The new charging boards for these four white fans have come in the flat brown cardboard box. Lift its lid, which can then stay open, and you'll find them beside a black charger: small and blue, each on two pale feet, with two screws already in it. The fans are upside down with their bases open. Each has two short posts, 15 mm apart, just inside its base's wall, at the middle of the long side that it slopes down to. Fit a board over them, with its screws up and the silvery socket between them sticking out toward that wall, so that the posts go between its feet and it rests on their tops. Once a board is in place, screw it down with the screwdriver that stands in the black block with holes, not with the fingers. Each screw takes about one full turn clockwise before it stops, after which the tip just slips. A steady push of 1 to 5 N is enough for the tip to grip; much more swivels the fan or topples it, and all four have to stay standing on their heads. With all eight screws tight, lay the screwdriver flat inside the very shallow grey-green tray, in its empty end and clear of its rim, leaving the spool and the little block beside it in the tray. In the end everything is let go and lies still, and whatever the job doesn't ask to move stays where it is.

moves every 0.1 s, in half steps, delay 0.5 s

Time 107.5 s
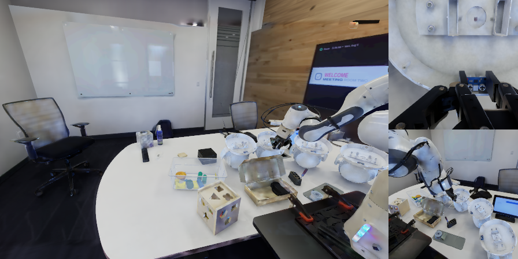C520 R644623495501591541600500496029e692502386

R500500500500500500506
hold
hold
hold
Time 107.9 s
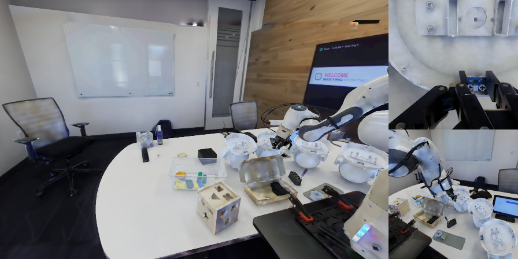C520 R644624495502591541600500496036e692503386

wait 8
R501480492500500500491
R498462483500500500491
R499446474500512506493
R501434465498524510500
R504430456498536515500
R507434451495544518500
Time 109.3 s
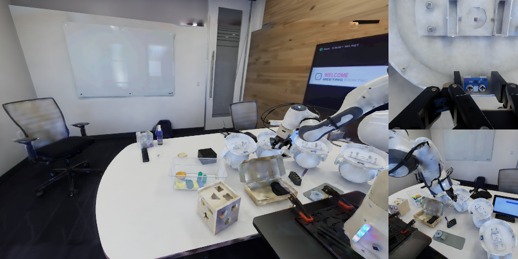C520 R644624495502591541600500496041e692502386

R510440445495548518500
R512444441493550519500
R515450436493552519500
R518452433495552518500
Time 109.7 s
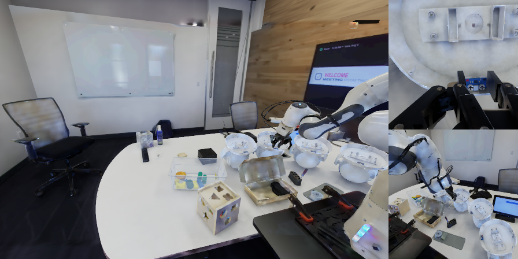C520 R643618495501591542599504489032e692500384

R521458430495552518500
R521462428495552518500
R523468426495552518500
R524472428496552520500
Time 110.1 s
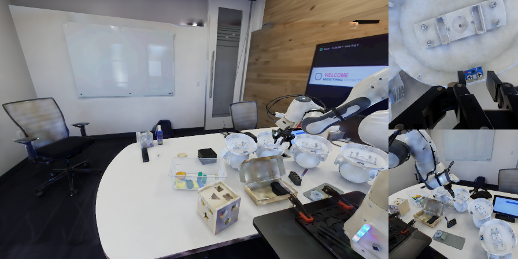C520 R644610490500591540591516463032e692493378

R524478428496552520500
R524482428496552520500
R524486431497552521500
R524486431497550521500
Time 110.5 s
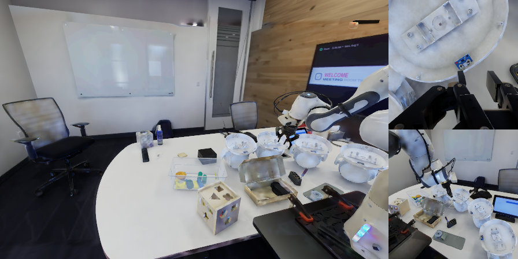C520 R646606484501592539576524440032e692487372

R524488431499550520500
R524488433497552518500
R524490433497552518500
R522490435497552518500
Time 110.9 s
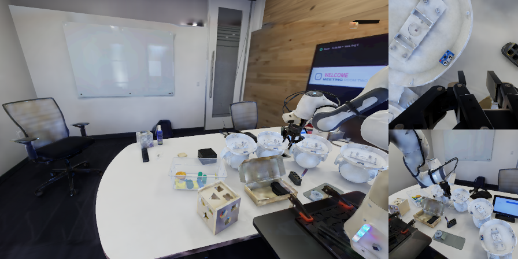C520 R650605477502593537557529423032e692483367

R522490435497552518500
R524490433499552517500
R524490433499552517500
R524490433499552517500
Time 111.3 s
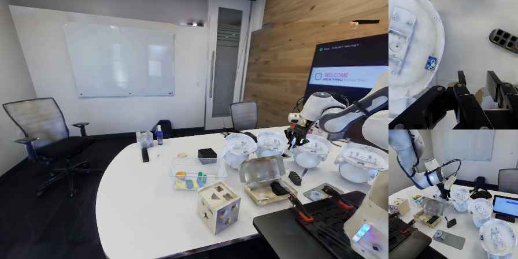C520 R654605469501594535532533411032e692480362

R524490436499552517500
R524492436498552515500
R524496436498552515500
R522498438498552515500
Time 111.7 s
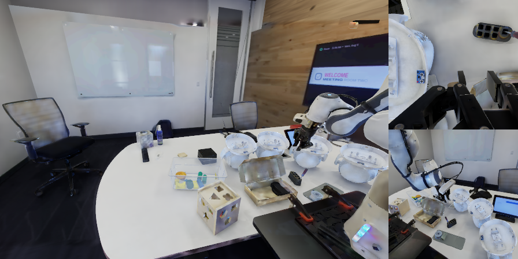C520 R657606462501594534503534406032e691476357

R522506440498552515500
R525512443498552515500
R523520450498552515500
R522526456500550516500
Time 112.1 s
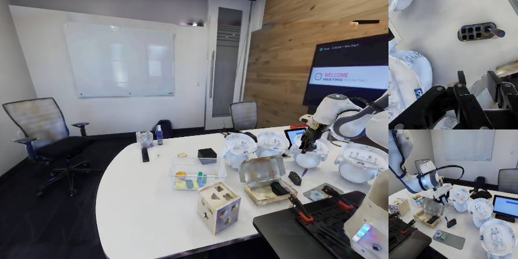C520 R661607455501594533475532409032e689473353

R519534467500550516500
R513540475500550516500
R504544489499550517500
R497544503500548518500
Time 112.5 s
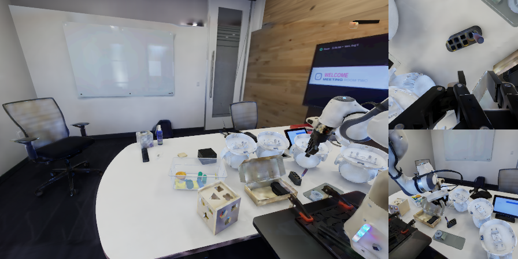C520 R664609448502595531448527419032e687471350

R495534510502534514500
R498534513501524510500
R499534514500516506500
R499532514500510503500
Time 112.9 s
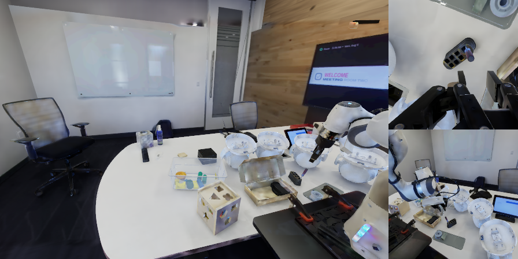C520 R669615442503596529424521439032e689473351

R499530514500508503500
R498526513
R499524511500506500500
R499524511
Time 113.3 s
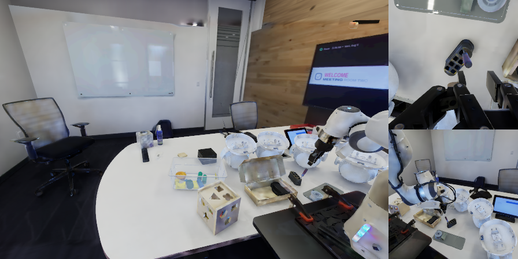C520 R668619442502596529414516451032e692476353

R499524511500504500500
R499518508
R498512507
R500506506
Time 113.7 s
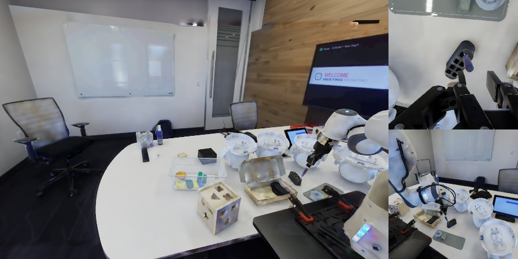C520 R669624443501596529411514456032e696480355

R500504503
hold
hold
hold
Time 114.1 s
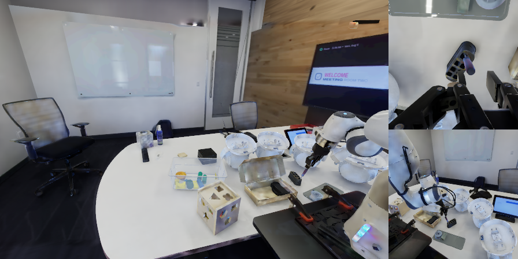C520 R669626444502596528410514458032e698483356

hold
hold
R498498504
R497498503
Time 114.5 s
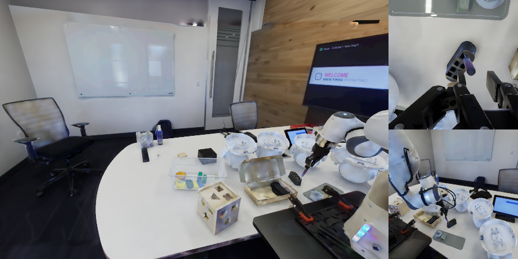C520 R669627444502596528410514458032e699484356

R499498501
hold
hold
hold
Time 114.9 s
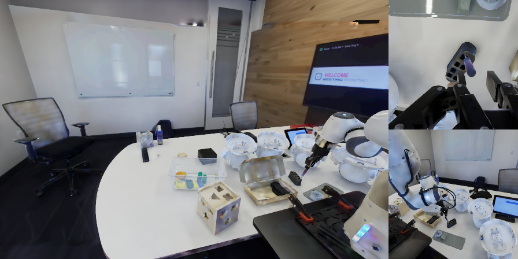C520 R669627444502596528411514458032e699484356

R501508501499486496500
R501516504501472492500
R501526507499458487500
R501534510498452486500
R501538510497448487500
R501540510497448487500
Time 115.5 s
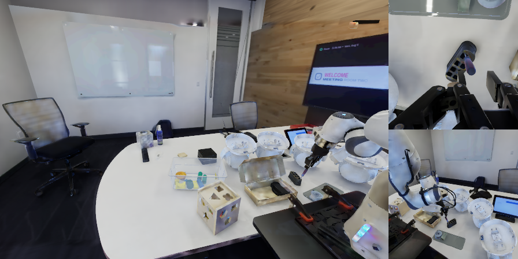C520 R668627445502596528411515457032e699484356

R501540510497446487500
R502540509498446486500
R502540509498446486500
R502540509498446486500
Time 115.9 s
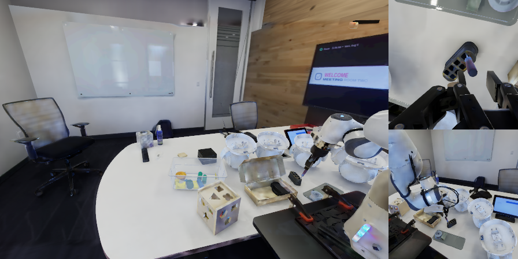C520 R668629446503596529421520443032e700486358

R501538510497446487500
R501538510497446487500
R501538510498446486500
R501536510498448489500
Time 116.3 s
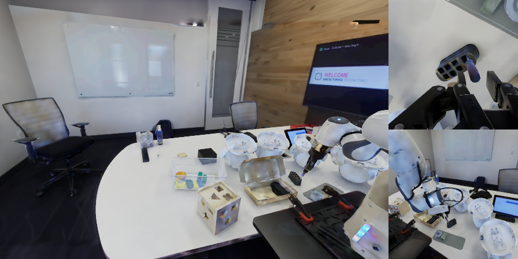C520 R668634447503596529439525425032e701490362

R500530506498460491500
R500526506499468496500
R498524504500474497500
R498524504499476499500
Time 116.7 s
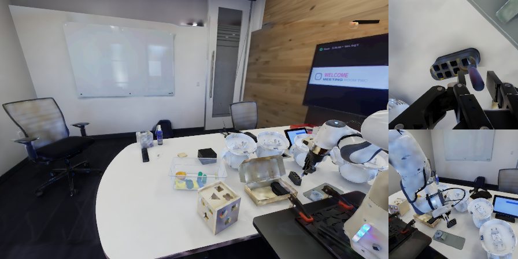C520 R669639449504596529461528412032e701493366

R498524504499478499500
R498524504499478499500
R497520503500482500500
R497516500499486501500
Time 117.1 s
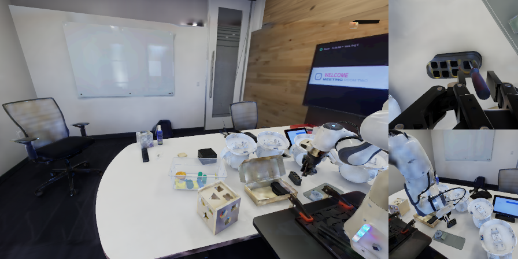C520 R669642450504596528479529406032e701496369

R497512497500490503500
R497508497500492503500
R497506497500494503500
R499504496500494503500
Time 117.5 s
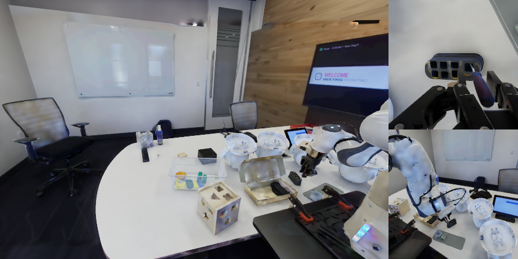C520 R669645451504596529488529405032e701498370

R497504497500494503500
R496502498
hold
hold
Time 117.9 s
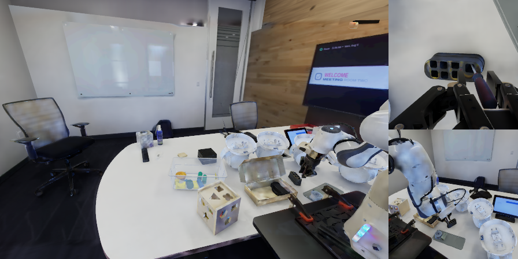C520 R669646452504596529491529405032e702499371

hold
hold
R501498499
R503496497499502501500
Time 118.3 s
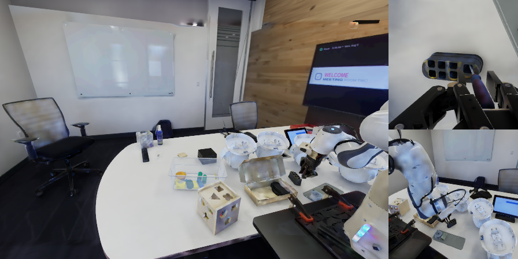C520 R669647451503596529493529405032e702499371

R503496497
R503496497
R502496496
R502496496
R502496496
R502496496
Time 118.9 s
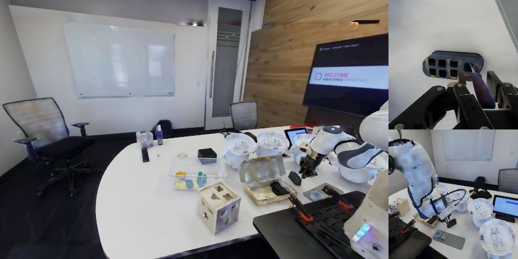C520 R668647451502596529493529405032e701499372

R502496496
R502496496
R502496496
R502496496
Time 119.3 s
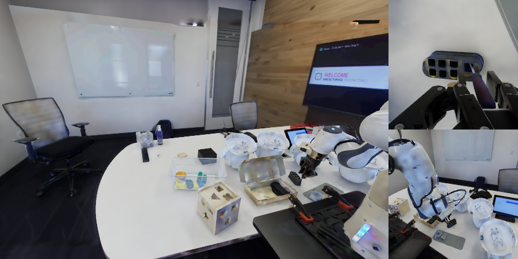C520 R668647451502596528492529404032e701499371

R502496496
R502496496
R502496496
R502496496
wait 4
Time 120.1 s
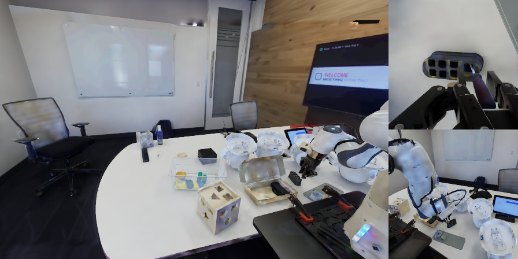C520 R669646451502596528492528404032e701499371

hold
hold
hold
hold
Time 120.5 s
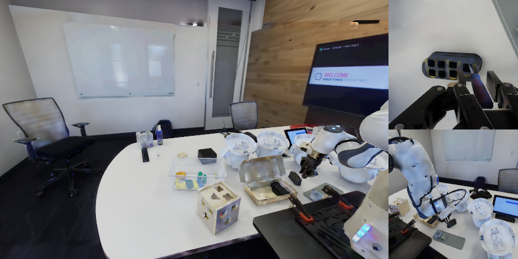C520 R669646451502596528492528404032e701498371

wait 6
R499502501500500500468
R499502501500500500468
R499502501500500500472
R499502501500500500482
R499502501500500500487
R499502501500500500487
R499502501500500500487
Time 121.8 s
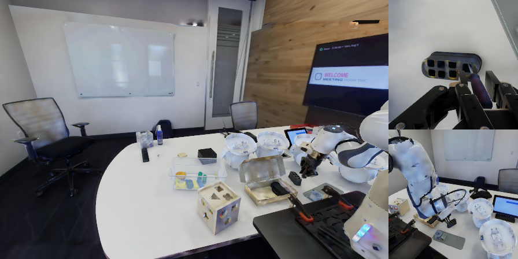C520 R669646451502596528492528404024e701498371

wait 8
R499482499
R499462496
R499430490
R504398480
R510370472503500497490
R514352464504498496490
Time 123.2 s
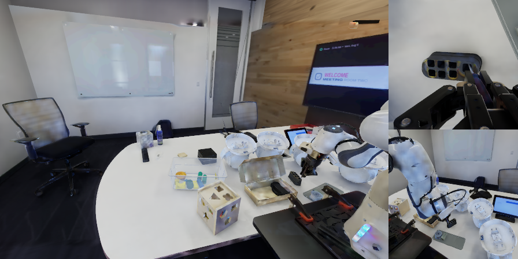C520 R669646451502596528492528404014e701497371

R502348460503496495490
R491350457502496493490
R470362463502496493490
R452374467502496493490
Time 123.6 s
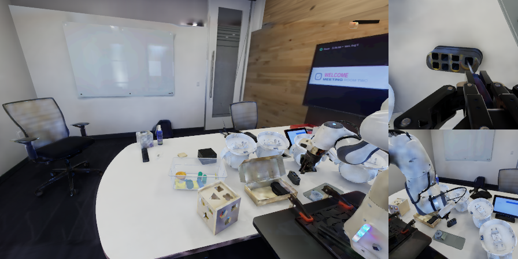C520 R667639452499596528491528404014e699493369

R439402474501496492490
R436428479501496492490
R444452482501498492490
R442468492500498494490
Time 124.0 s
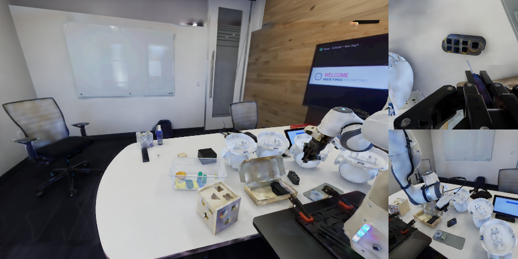C520 R664618452496595531492531405014e690477360

R440474502502498496490
R443480508
R437482513503500497490
R434484516
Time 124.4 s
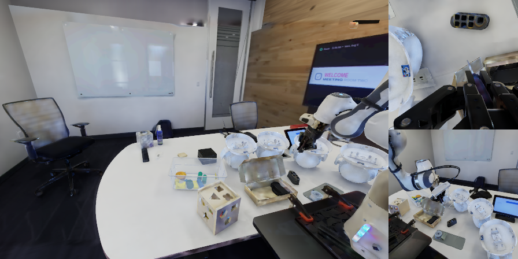C520 R652603451495594533494532406014e676465354

R435482520504504496490
R456482520504504496490
R466482522506506495490
R476484521504506496490
